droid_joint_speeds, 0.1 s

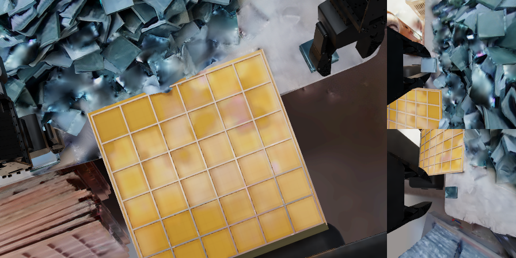R joints -43 -39 61 -64 -130 72 -65, 325 -271 109, -27 -2 -96, 5 -100 1, 57. L joints -31 31 -47 -67 91 62 46, 380 232 36, 2 0 -100, -4 -100 0, 48. Camera 165 43 1002, 16 -6 -99, -37 -93 0

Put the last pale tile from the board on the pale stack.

[0.00, 0.00, 0.00, 0.00, 0.00, 0.00, 0.00, 0.37, 0.00, 0.04, 0.01, -0.02, 0.00, 0.00, -0.02, 0.37]
